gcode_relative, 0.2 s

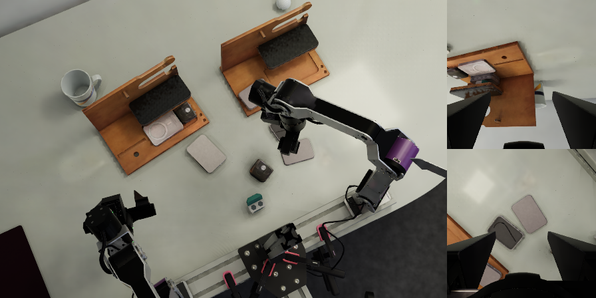R 232 -188 144, -10 -20 -98, -72 69 -6, 74. L 266 287 173, 70 -13 -71, 19 98 0, 74. Camera -22 148 1407, 23 -11 -97, -44 -90 0

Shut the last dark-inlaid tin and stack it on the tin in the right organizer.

T1 G91 G1 X-8.7 Y-1.7 Z-33.4 A0.3 B1.9 C14.9 S75.0
T2 G91 G1 X0.0 Y0.0 Z0.0 A0.0 B0.0 C0.0 S75.2
